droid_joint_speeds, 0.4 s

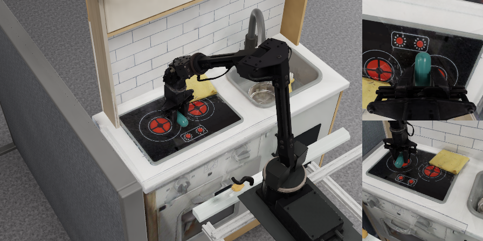R joints 16 13 22 3 53 4, 297 91 125, 2 1 -100, -18 98 0, 22. Camera -501 575 1108, 58 -36 -73, -53 -85 0

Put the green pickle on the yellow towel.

[-0.54, 0.42, -0.69, 0.01, 0.29, -0.53, 0.77]
